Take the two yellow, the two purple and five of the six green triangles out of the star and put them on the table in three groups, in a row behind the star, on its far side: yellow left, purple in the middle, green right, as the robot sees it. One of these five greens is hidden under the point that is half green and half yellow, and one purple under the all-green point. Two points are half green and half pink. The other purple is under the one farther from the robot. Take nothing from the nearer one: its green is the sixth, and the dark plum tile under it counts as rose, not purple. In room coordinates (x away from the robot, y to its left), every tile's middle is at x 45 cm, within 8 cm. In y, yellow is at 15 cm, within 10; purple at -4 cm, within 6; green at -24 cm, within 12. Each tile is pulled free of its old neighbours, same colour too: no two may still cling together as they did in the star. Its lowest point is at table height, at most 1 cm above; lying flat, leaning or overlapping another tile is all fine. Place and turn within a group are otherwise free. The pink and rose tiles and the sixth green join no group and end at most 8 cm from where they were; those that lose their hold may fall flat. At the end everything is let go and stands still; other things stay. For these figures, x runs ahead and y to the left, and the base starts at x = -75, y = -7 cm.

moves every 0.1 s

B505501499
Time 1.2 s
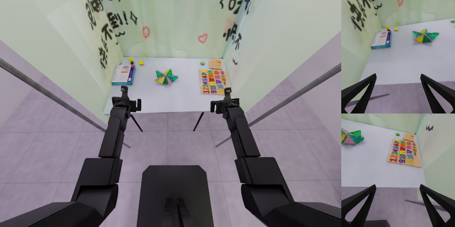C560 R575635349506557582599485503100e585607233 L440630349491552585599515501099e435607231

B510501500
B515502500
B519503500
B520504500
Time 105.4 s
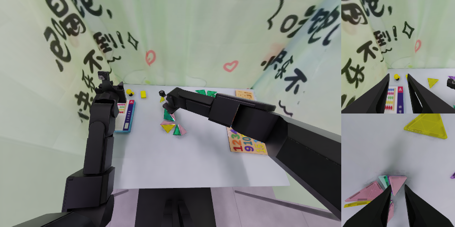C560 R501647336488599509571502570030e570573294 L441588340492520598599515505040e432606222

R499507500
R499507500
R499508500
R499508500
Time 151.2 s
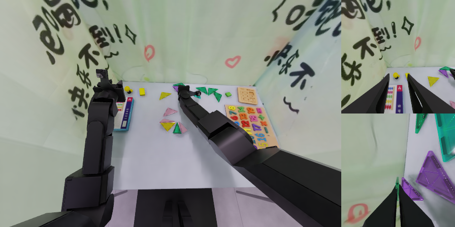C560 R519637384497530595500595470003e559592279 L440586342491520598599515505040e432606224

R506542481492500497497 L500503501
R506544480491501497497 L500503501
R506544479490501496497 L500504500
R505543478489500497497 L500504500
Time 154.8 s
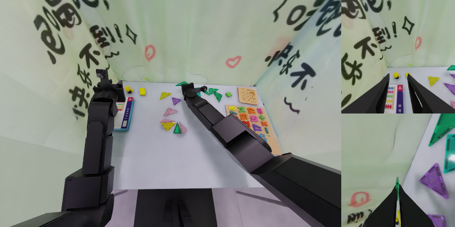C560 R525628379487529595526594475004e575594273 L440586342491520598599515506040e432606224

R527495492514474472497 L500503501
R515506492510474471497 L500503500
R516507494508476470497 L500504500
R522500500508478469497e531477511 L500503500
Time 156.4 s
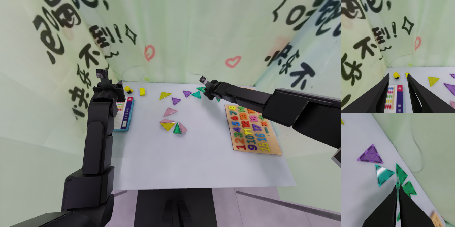C560 R556633372486571569557449564004e608559290 L440586342491520598599515505040e432606224

R521518495505491463497 L500503500
R511522493501495478497 L500504500
R499518497499498494497 L500503500
R492509501 L500503501
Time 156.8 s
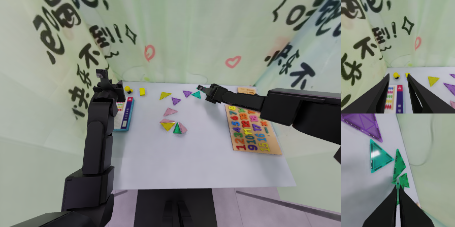C560 R563639370501570571537434565004e605558292 L440586342491520598599515505040e432606224

R494508500 L500503501
R496504500500500501514e498507498 L500503500
R496502500500500501509 L500504500
R495503499500500501507 L500503500
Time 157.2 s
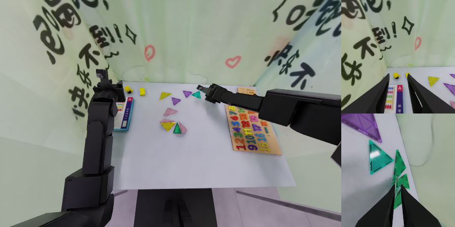C560 R562639371501570571537434565013e605559292 L440586342491520598599515505040e432606224

R495502499 L500503501
R495501500 L500503501
R494501500 L500503500
R494501500500500501514 L500504500
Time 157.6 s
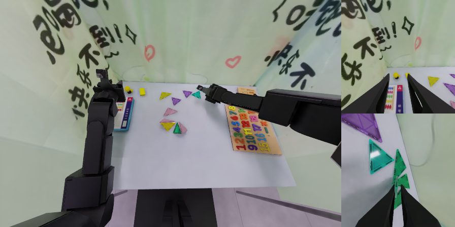C560 R563640371501570571537434565015e605559292 L440586342491520598599515505040e432606224

R494501500500500501514 L500503500
R494501500500500501508 L500503501
R494501500 L500503501
R494501500 L500503500
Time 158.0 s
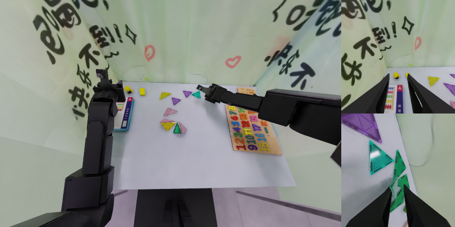C560 R562639371501570571537434565026e605559292 L440586342491520598599515505040e432606224

R496502499 L500504500
R498502499 L500503500
R500502499 L500503501
L500503501
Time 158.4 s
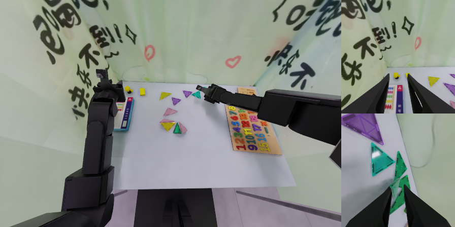C560 R561640371500570571537434565026e604559292 L440586342491520598599515505040e432606224

L500503500
L500504500
L500503500
L500503501
L500503501
L500503500
L500504500
L500503500
L500503501
L500503501
L500503500
L500504500
L500503500
L500503500
L500503501
L500503501
L500503500
L500504500
L500503501
L500503501
L500503500
L500504500
R500497497 L500503500
R499495495 L500503501
R499487490 L500503501
R500481487 L500503500
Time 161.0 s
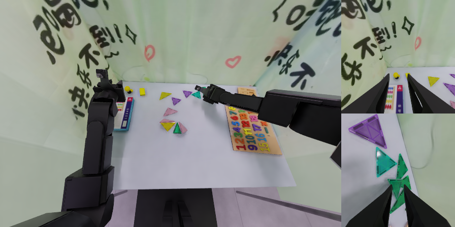C560 R559639369500571571538434566026e605559292 L440586342491520598599515505040e432606224

R506466488 L500504500
R507454491 L500503500
R481469495500502507474 L500503501
R456486501499506514474 L500503501
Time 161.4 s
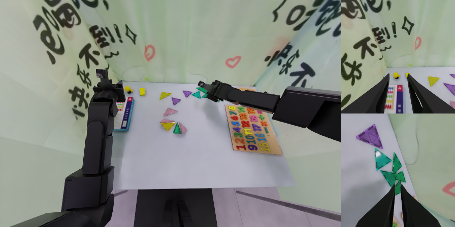C560 R559627365501571570544436564006e611556289 L440586342492520598599515505040e432606224

R437506497493509519488 L500503500
R429515492490510521500e462537505 L500504500
R438514494489512520500e463536501 L500503500
R447513496488514520500 L500503501
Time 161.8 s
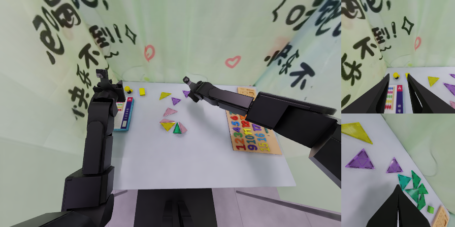C560 R534630363490578562565458563000e599566291 L440586342491520598599515505040e432606224

R450511499488514518500 L500503501
R448511499486513519500 L500503500
R449520497486511518500 L500504500
R456529498486511515500 L500503500
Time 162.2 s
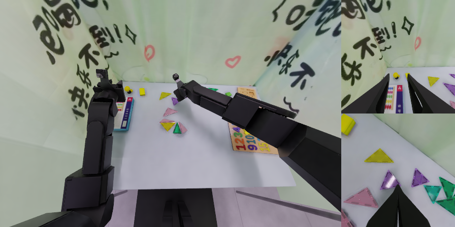C560 R513634362478584550583489555000e583574293 L440586342491520598599515505040e432606224

R479524498491507508500 L500503501
R497512500496503502500 L500503501
R507502502 L500503500
R507501503 L500504500
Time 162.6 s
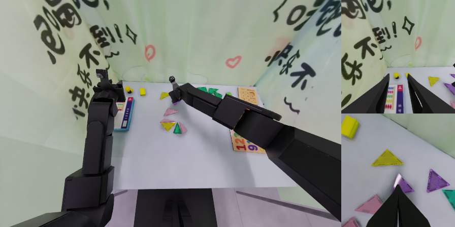C560 R505640361474586544586500551000e575577293 L440586342491520598599515505040e432606224

R506500502 L500503500
R506500502 L500503501
R506500502 L500503501
R506500502 L500503500
R506500502 L500504500
R506500503 L500504500
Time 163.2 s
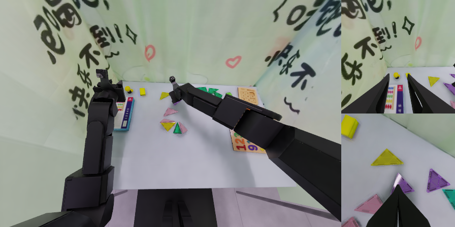C560 R505640360474586544586500551000e575577293 L440586342491520598599515505040e432606224

R505500502 L500503501
R503501501 L500503501
R502501501 L500503500
R502501501 L500504500
R502500501 L500503500
R502501501 L500503501
R502500501 L500503501
R502501501 L500503500
R502501501 L500504500
R502501501 L500503500
R502501501 L500503501
R502500501 L500503501
L500503500
L500504500
L500503500
R502506500 L500503501
R503513501 L500503501
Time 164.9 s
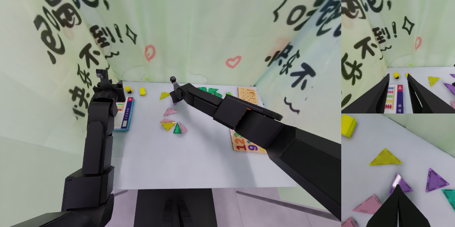C560 R506641361474586544586500551000e576577292 L440586342491520598599515505040e432606224

R504519501 L500503500
R503521501 L500504500
R499518498 L500503500
R494514495 L500503501
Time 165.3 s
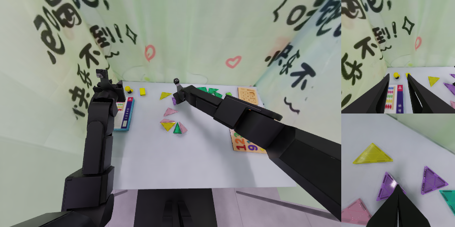C560 R512647364476586545587498549000e576577292 L440586342491520598599515505040e432606224

R488509494 L500503501
R487507494 L500503500
R489507494 L500504500
R490507493 L500503500
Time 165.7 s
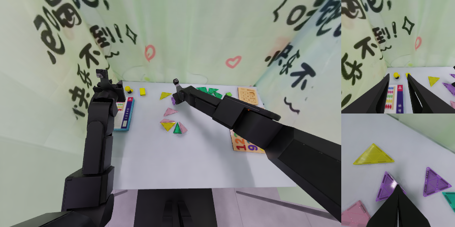C560 R511647364475586546587499549000e574577293 L440586342491520598599515505040e432606224

R494506501 L500503501
R496505508 L500503501
R500505513 L500503500
R503504513 L500504500
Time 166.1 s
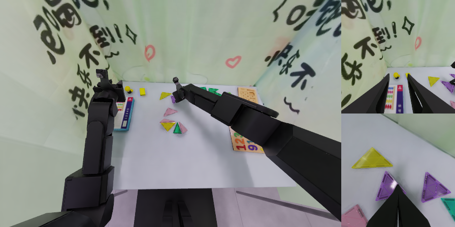C560 R511647368474586545586500551000e572575295 L440586342491520598599515505040e432606224

R504506512 L500503500
R501506508 L500503501
R500505505 L500503501
R498506503 L500503500
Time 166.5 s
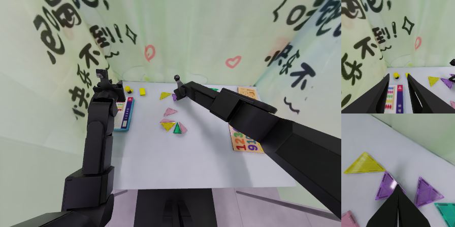C560 R512647372474586545586500550000e570573297 L440586342491520598599515505040e432606224

R499506505 L500504500
R499506505 L500503500
R500505504 L500503501
R499505501 L500503501
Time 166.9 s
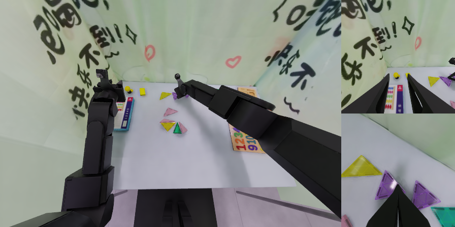C560 R513647375474586545586499550000e569572298 L440586342491520598599515505040e432606224

R498505499 L500503500
R496505497 L500504500
R495505497 L500503500
R495505497 L500503501
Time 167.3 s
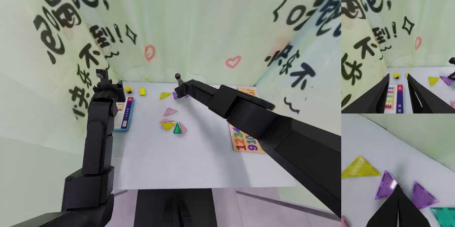C560 R514647375475586545587499550000e568571299 L440586342491520598599515505040e432606224

R500500500500500500500 L500503501
L500503500
R497500499 L500504500
R497500499 L500503500
R497500499 L500503501
R497500499 L500503501
R497500499 L500504500
R497500499 L500504500
R497500499 L500503500
R497500500 L500503501
R498501500 L500503501
R498501500 L500503500
R497500500 L500504500
R498500500 L500503500
R497500500 L500503501
R498500500 L500503501
R498500500 L500503500
R498501500 L500504500
R498501500 L500503500
R498500500 L500503501
R497500500 L500503501
R498500500 L500503500
R498501500 L500504500
R498500500 L500503500
L500503501
R498501500 L500503501
R498501500 L500503500
L500504500
R498500500 L500503500
R497495500 L500503501
R498490500500500499500 L500503501
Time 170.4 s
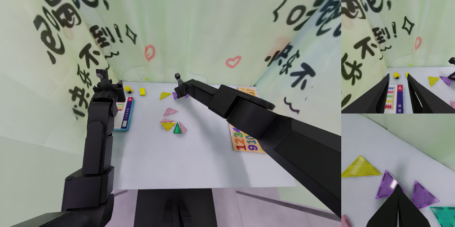C560 R513647375475586544587499550000e568571299 L440586342491520598599515505040e432606224

R498479500 L500503500
R501471501 L500504500
R496465485501490499530 L500503500
R488463468501482498530 L500503500
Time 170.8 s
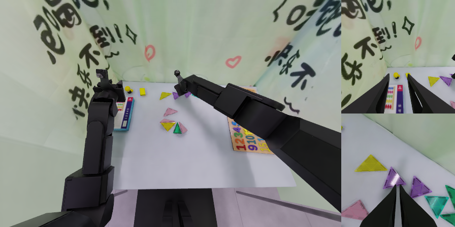C560 R513637370474588540584499555016e576570298 L440586342491520598599515505040e432606224

R481473454502472496523 L500503501
R478487445501465494500 L500503501
R480496442499464491500 L500503500
R484497444499466490500e510497498 L500504500
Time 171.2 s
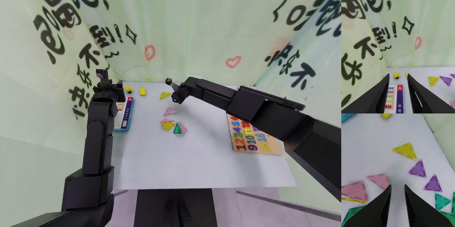C560 R506632348467591524550495586030e585568296 L440586342492520598599515505040e432606224

R485495448500468490500e504497501 L500503500
R483495449499469492500 L500503501
R485499446499467489500 L500503501
R486496449500467488500 L500503500
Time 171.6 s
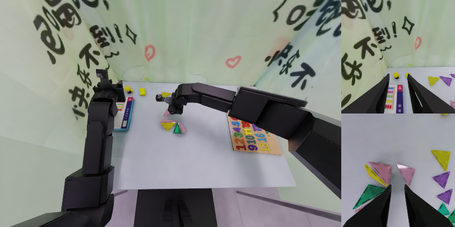C560 R501631327474596507507495600030e584566298 L440586342492520598599515505040e432606224

R483499449500467488500 L500504500
R478504448499466489500 L500503501
R480508466499479494500 L500503501
R488510489501493499500e486507500 L500503500
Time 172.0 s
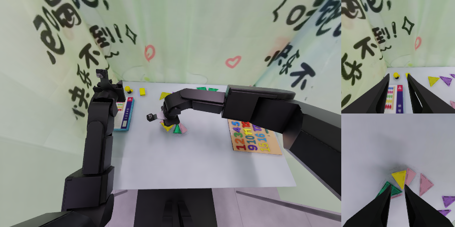C560 R495633311484599498472497596030e577564301 L440586342491520598599515506040e432606224

R497510501 L500504500
R500511502 L500503500
R499510500 L500503501
R499507500 L500503501
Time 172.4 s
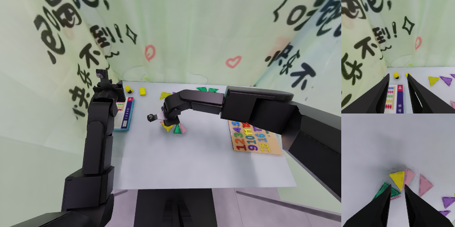C560 R496635312485599499472496596030e577565301 L440586342492520598599515505040e432606224

R498505499 L500503500
R498504499 L500504500
R498504499 L500503500
R497503498 L500503501
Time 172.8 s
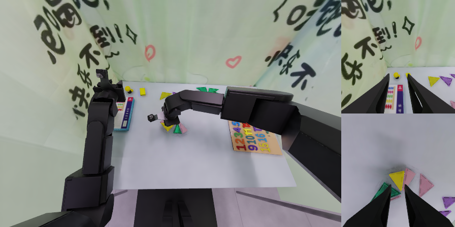C560 R496636312485599500472496596030e577565301 L440586342492520598599515505040e432606224

R497502498 L500503501
R497502498 L500503500
R497502498 L500504500
R497502498 L500503500
R497502498 L500503501
R497502499 L500503501
L500503500
L500504500
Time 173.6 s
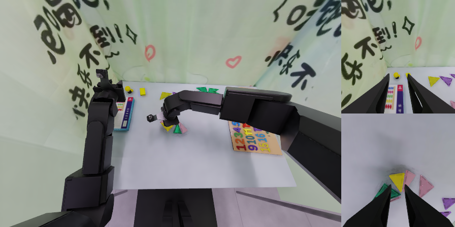C560 R495636312484599500472496596030e576566301 L440586342492520598599515505040e432606224

L500504500
L500503501
L500503501
L500503500
L500504500
L500503500
L500503501
L500503501
L500503500
L500504500
L500503500
L500503501
L500503501
R500502499 L500503501
R500504499 L500504500
R500505498 L500504500
R501506498 L500504500
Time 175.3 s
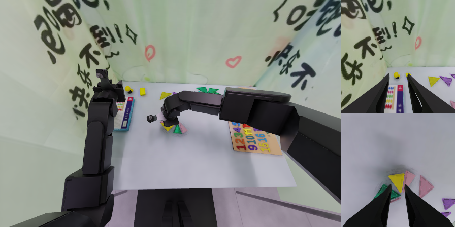C560 R495637312484599500472495596030e576566301 L440586342492520598599515505040e432606224

R501506498 L500503501
R500506499 L500503501
R500507499 L500504500
R499508498 L500504500
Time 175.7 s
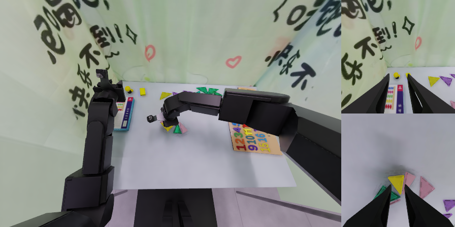C560 R495638312484599500472495596030e575567300 L440586342492520598599515505040e432606224

R500509497 L500503500
R500510497 L500503501
R501509498 L500503501
R501509498 L500503500
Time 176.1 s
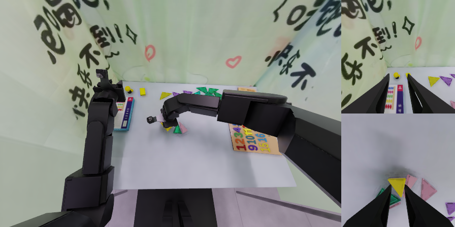C560 R494641312484599500472495596030e574568300 L440586342492520598599515505040e432606224

R501509498 L500504500
R501510497 L500503500
R501507497 L500503501
R501504498 L500503501
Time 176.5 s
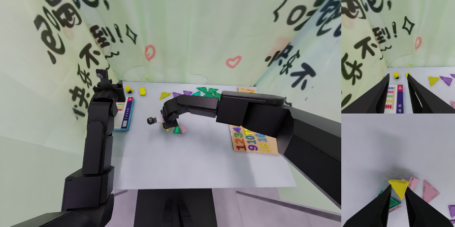C560 R494643312484599500473495596030e573568300 L440586342492520598599515505040e432606224

R501502501499499500488 L500503500
R500502503499499500488 L500504500
R501500505500500499488 L500503500
R502499505500501499493 L500503501
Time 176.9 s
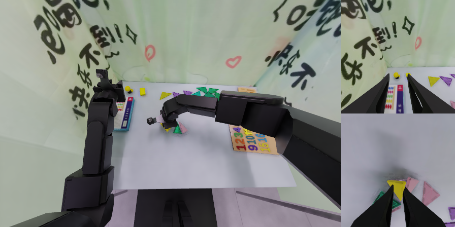C560 R493643312483599499471496596018e573568300 L440586342492520598599515505040e432606224

R505498503500501499490 L500503501
R507496502500501499492 L500503500
R509495500500501499490 L500504500
R509494500500501500494 L500503500
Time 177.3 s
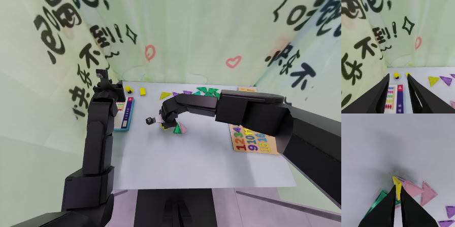C560 R493641311483599499470496595007e573568300 L440586342492520598599515505040e432606224

R511495499500502500492 L500503501
R513496497 L500503501
R510495494 L500503500
R509494493 L500504500
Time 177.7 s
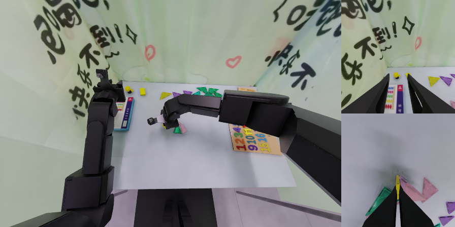C560 R495639310484599500471495595003e576567300 L440586342492520598599515505040e432606224

R509488495 L500503500
R507482497 L500503501
R504476502 L500503501
R503474503 L500503500
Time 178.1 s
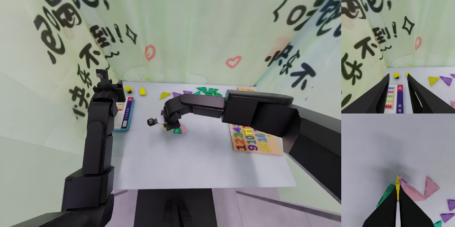C560 R496635307485599498471498596003e578567300 L440586342492520598599515505040e432606224

R505473506 L500504500
R505472507 L500503500
R505482505 L500503501
R504491505 L500503501
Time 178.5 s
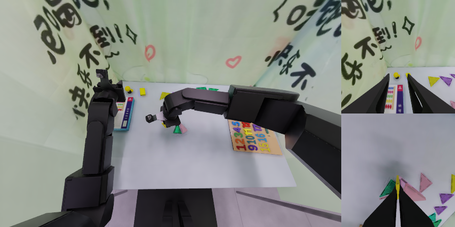C560 R496628307484599498470497595003e580564301 L440586342492520598599515505040e432606224

R506496504 L500503500
R506496504 L500504500
R506497504 L500503500
R506497505 L500503501
R506497505 L500503501
R506497505 L500503500
R506497505 L500504500
R506497505 L500503500
R505497504 L500503501
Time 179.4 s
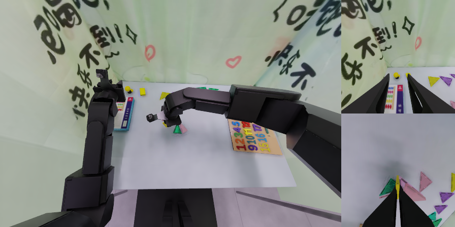C560 R497627308484599498471497596004e580564301 L440586342492520598599515505040e432606224

R502497502 L500503501
L500503500
L500504500
L500503500
L500503501
L500503501
L500503500
L500504500
L500503500
L500503501
L500503501
L500503500
L500504500
L500503500
R498502512490511505497 L500503501
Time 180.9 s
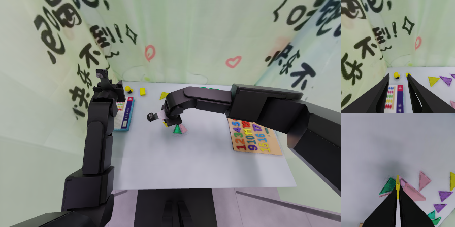C560 R497626308482598495473500596004e581563301 L440586342492520598599515505040e432606224

R497503524480523510497 L500503501
R502509533478530509497 L500503500
R504514523477530509497 L500504500
R503516513476530510497 L500503500
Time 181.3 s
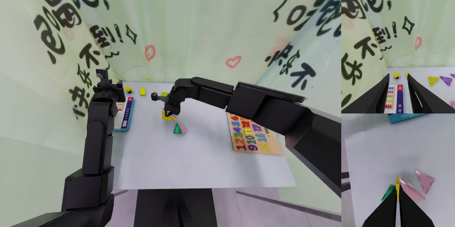C560 R495624318461589477508528596004e583565299 L440586342492520598599515505040e432606224

R504519509474530510497 L500503501
R503516511475529511497 L500503501
R503515514475530510497 L500503500
R503515512475530509497 L500504500
